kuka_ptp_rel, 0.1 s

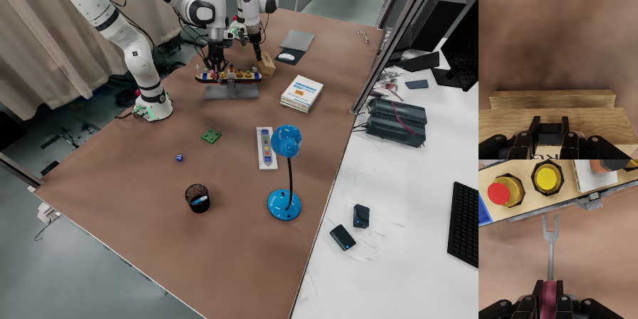R joints 46 -24 1 -155 -16 121 -48, 264 -318 191, 7 -28 -96, 96 27 -1, 18. L joints -22 16 -36 -130 33 136 61, 313 111 96, 16 15 -98, -61 79 2, 27. Camera 856 -1152 849, -28 52 -81, 88 47 -1

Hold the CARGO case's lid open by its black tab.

R: GRIP(0.0)
L: PTP_REL {A1 -2.20, A2 1.18, A3 0.82, A4 1.05, A5 2.24, A6 -2.03, A7 -2.86}
L: GRIP(0.0)
